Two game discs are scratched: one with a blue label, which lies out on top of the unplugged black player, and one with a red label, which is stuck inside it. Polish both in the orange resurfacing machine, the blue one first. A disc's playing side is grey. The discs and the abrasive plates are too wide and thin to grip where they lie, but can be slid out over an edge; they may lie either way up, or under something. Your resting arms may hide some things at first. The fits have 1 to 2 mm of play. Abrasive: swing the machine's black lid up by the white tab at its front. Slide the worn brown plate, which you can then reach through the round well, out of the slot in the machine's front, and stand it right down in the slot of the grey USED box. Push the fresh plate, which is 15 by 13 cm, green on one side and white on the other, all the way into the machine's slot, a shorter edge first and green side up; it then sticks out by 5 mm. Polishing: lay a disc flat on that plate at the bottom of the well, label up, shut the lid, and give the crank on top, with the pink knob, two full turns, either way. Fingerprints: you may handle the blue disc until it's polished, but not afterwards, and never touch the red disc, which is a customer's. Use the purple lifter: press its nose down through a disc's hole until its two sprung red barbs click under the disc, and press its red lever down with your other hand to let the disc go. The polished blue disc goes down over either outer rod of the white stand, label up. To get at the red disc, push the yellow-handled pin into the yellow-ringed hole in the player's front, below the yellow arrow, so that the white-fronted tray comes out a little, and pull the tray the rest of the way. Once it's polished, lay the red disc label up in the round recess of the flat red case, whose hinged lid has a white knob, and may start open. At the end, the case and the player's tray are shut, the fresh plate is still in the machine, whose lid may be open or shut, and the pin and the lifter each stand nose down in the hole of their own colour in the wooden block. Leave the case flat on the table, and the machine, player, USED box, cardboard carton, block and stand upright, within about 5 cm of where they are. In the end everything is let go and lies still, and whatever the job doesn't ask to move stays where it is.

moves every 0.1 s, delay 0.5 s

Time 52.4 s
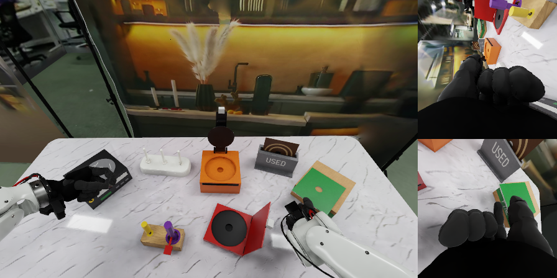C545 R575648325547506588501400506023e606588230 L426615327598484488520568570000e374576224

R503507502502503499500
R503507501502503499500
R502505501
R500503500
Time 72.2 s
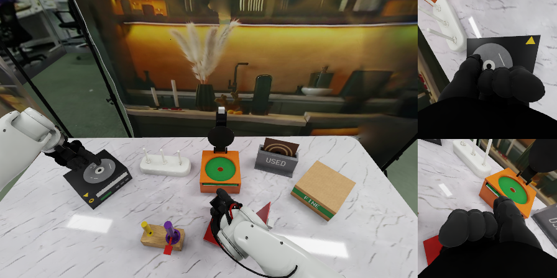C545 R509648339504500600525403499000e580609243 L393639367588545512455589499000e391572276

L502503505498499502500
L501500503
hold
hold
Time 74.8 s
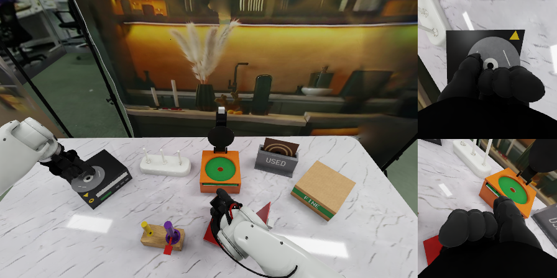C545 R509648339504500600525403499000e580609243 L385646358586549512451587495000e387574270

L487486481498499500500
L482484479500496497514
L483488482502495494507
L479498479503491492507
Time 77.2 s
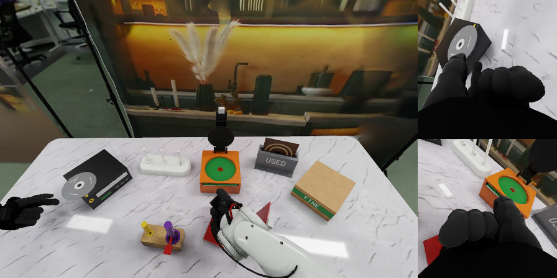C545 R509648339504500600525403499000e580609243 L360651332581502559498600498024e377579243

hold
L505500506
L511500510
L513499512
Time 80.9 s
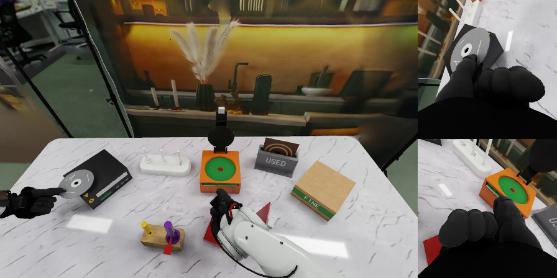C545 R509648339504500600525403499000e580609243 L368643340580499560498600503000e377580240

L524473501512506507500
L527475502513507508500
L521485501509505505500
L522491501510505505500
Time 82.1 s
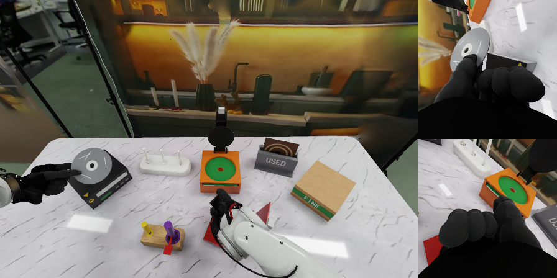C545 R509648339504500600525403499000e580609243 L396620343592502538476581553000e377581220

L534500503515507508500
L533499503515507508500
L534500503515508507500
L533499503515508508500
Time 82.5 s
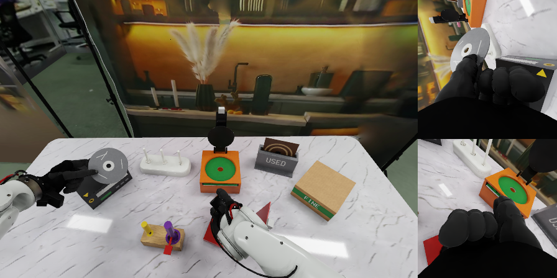C545 R509648339504500600525403499000e580609243 L409621344595508530472564572000e381585218

L532500504515507508500
L532500504515507508500
L532500504514507507500
L532499504515507507500
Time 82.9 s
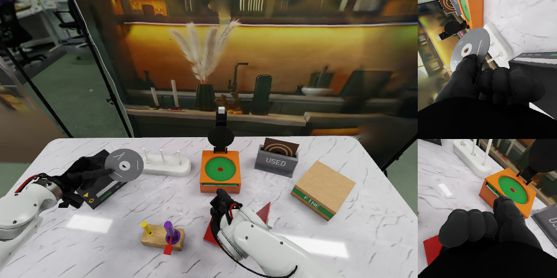C545 R509648339504500600525403499000e580609243 L422621345597515521474542587000e384590219

L532499504515507508500
L532500504515507508500
L531499504515507508500
R493487498498497503500 L527499504512505506500
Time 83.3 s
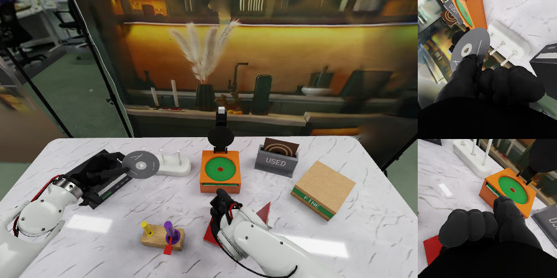C545 R509648339504500600525403499000e580609243 L435621346596524515480519596000e387594223

R486474496496494505500 L523499504510504505500
R484464498497493506500 L521499503510505505500
R491475500499496504500 L512499502506503502500
R493475499498495505514 L516499503507503504500
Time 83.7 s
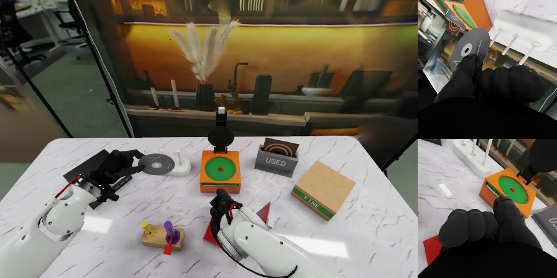C545 R509648339504500600525403499000e581608244 L448621348593534512490494599000e391599228

R490471494494492507505 L524500503512505507500
R494473499498494506500 L520498503509505504500
R502482499497493507510 L520499504509505505500
R506489494493490509513 L526499504514506508500
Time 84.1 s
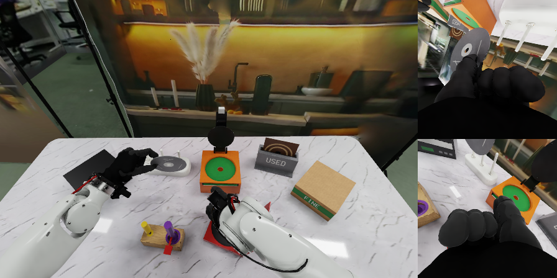C545 R503639337496506600531405507000e582607245 L456621349592539511496481598000e395601232

R517488495493490509518e532478498 L533498504515507507500
R524490494493489509514e535474495 L532499504514507507500
R531485497495491507508 L530498504514507507500
R534482498495493506500 L528498504513506507500
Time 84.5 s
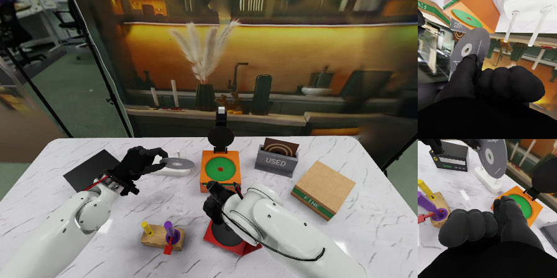C545 R500631333483514598539410520005e586604247 L464621350588547511506467594000e398603237

R527485499497495504500 L520498504509504505500
R527484502498496503500 L519497503508504505500
R528481499496495505500 L521496504511505506500
R529482502497496504500 L521495503510505505500
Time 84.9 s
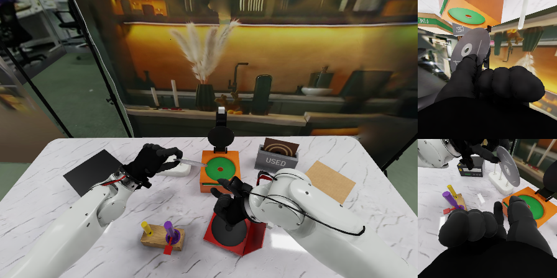C545 R507626330464521591547420537023e597596245 L477621351583554513520449584000e402605244

R519489508499498502500 L522494504510505505500
R509495512499499501500 L522493503510505506500
R504495512499498502500 L520492503509504505500
R499498513 L516493503508504504500
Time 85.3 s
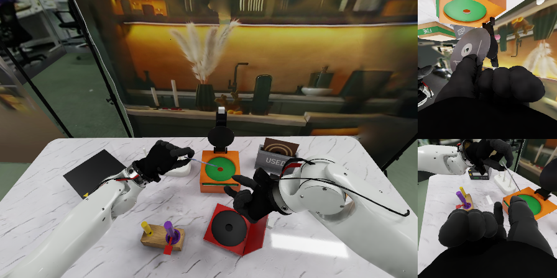C545 R517618328454523586549426546024e606588243 L486620352578560516531439573000e405605250

R496501513 L513495502506503503500
R494501510 L510496502505502502500
R495501508 L509497501504502502500
R496501507 L508497501503502502500
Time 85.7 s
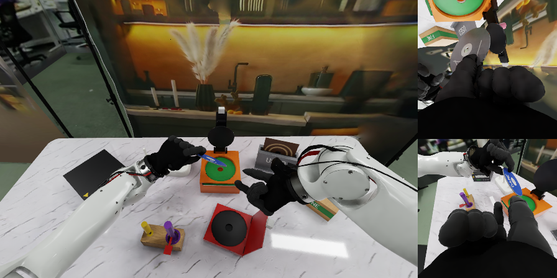C545 R522615331450524584550429550024e608584244 L494618353574564520541433562000e407604256

R496501507e498499508 L507497501503501502500
R496501508e499498509 L507497501504501501500
R497501507 L507497501503502501500
R498500505 L504498501
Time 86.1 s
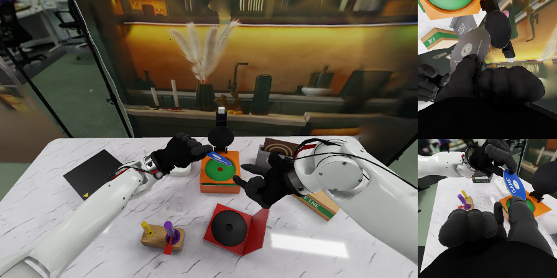C545 R521616335450524584550429550024e606586248 L498617354572566522546431556000e409603260

R499499502 L501499501
hold
hold
hold
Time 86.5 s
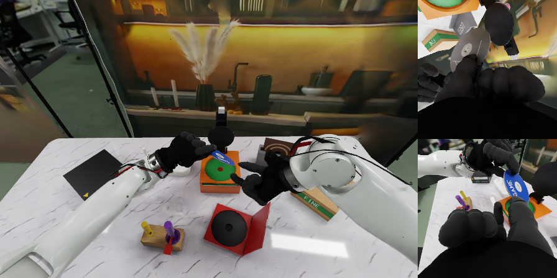C545 R519617337450524583550429550024e605586250 L501616354571566523549430551000e410602261

hold
R496503508502500500500
R491506515503500500500
R492504509
R493502509
R493502511501500501500
R492502511
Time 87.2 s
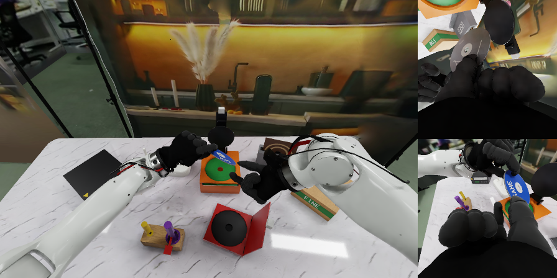C545 R519617339451523584549428549024e604587252 L501616354571566523549429551000e410602262

R495501506
R496501505
R496502506
R495502506
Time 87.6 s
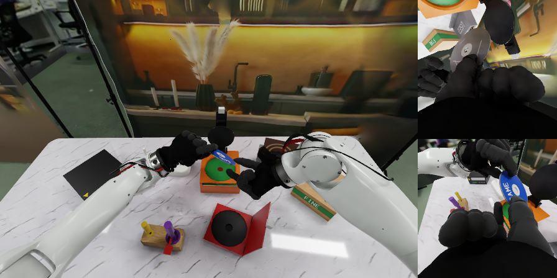C545 R516619344450521584550427547024e601590254 L501616354571566523549429551000e410602262

R496501506e498498508
R496501506e499497508
R497501506
R498500504
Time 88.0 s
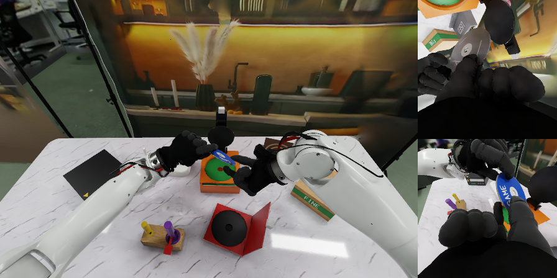C545 R514619346450520584550428547024e598591257 L501616354571566523549429551000e410602262

R498500501
R499500500500499500488
R499500500500499500488
R499500500500500500495
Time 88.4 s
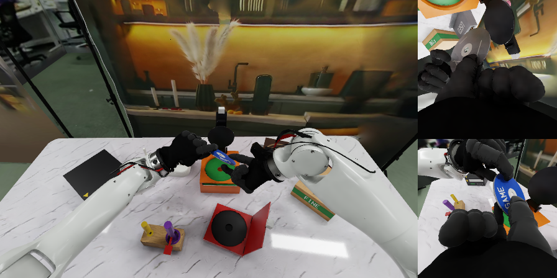C545 R513620349450521584550428547024e597591259 L501616354571566523549429551000e410602262

hold
hold
hold
R500500500500500500487
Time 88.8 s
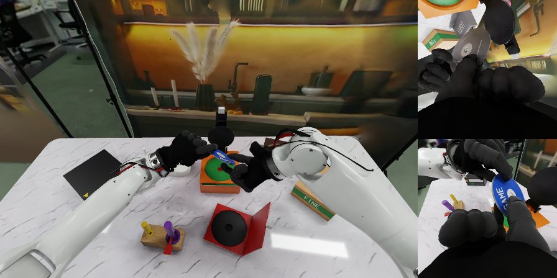C545 R512620349450520584550427547014e597591260 L501616354571566523549429551000e410602262

R500500500500500500487
hold
hold
hold
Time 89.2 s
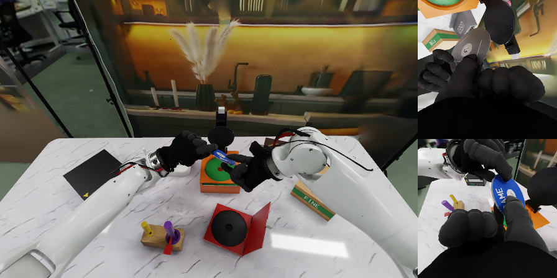C545 R512620349450521584550427547014e597591260 L501616354571566523549429551000e410602262

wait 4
L500500500500500500514
L500500500500500500513
L500500500500500500509
hold
hold
hold
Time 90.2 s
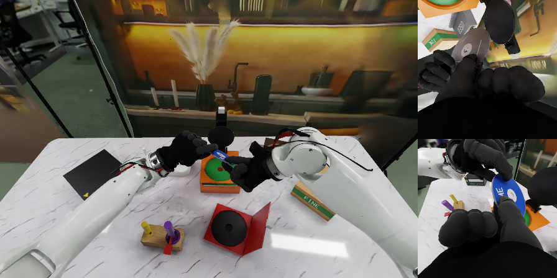C545 R512620349450521584550427547000e597591260 L501616354571566523549429551003e410602262

L500500500500500500514
L500500500500500500514
L500500500500500500507
hold
hold
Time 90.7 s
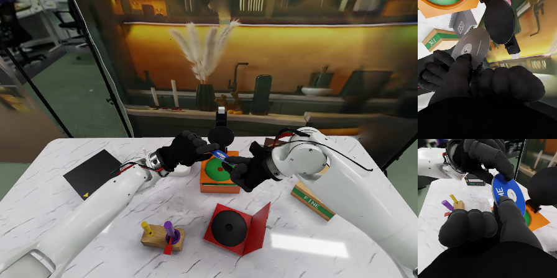C545 R512620349450521584550427547000e597591260 L501616354571566523549429551011e410602262

hold
L490491497
L481481494
L475476493
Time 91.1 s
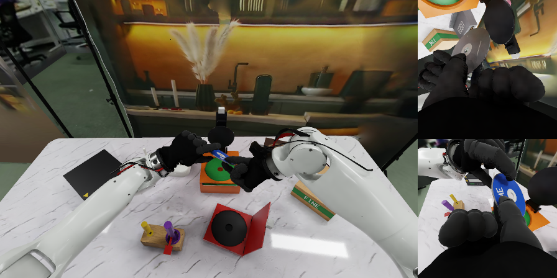C545 R512620349450521584550427547000e597591260 L501616354571566523549429551024e409602261

L475477491
L485487494
L495496498
hold
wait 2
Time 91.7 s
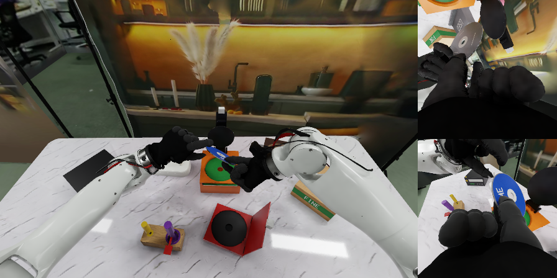C545 R512620349450521584550427547000e597591260 L493608352571566523549429551024e403600259

R499505499503502496500 L491511498497498504500
R498511497506504491500 L482523497493496507500
R495513493506504491500 L479526497491496508500
R494515492506504491500 L477524496490496509500
R495518493507505489500 L474522496490495510500
R494514493505503492500 L480515497493496508500
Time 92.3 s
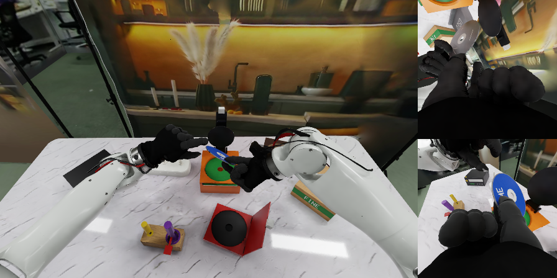C545 R513620350452520586549425545000e597592259 L491608351570568523550431553024e400599257

R493515492505503492500 L479507497492496508500
R496518494508505488500 L474504496489495511500
R492522490508505487500 L468500496489494513500
R492522490508506487500 L469496496489494512500
